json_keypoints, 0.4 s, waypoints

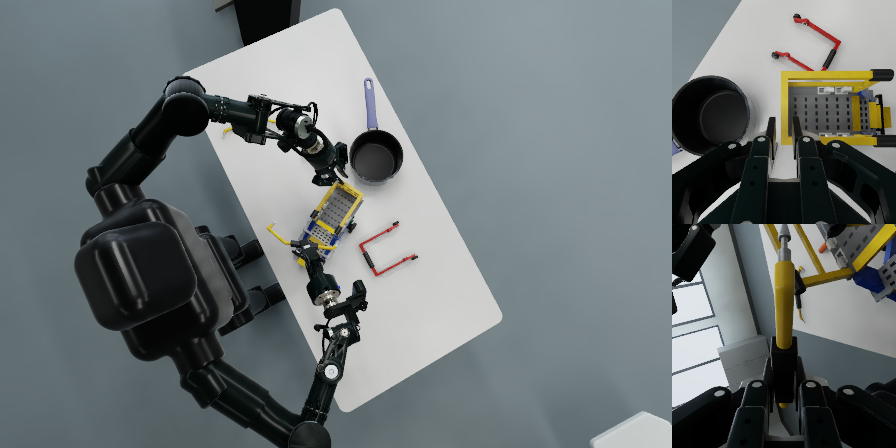R 308 -63 285, 7 91 -42, -22 -40 -89, 16. L 481 56 267, 25 -44 -87, -88 -48 -1, 18. Camera 320 -207 1512, 7 13 -99, 88 -47 0
{"right": {"points": [300.5, -171.9, 335.1, 312.3, -56.0, 301.1, 304.3, -70.4, 268.6]}, "left": {"points": [451.2, 108.1, 370.7, 464.1, 46.7, 266.7, 497.5, 65.0, 267.0]}}

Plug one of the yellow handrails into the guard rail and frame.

{"right": {"points": [279.5, -172.5, 307.1, 277.4, -81.5, 228.2, 277.4, -95.8, 214.2]}, "left": {"points": [451.2, 108.0, 370.9, 464.1, 46.7, 266.8, 497.4, 65.0, 267.1]}}
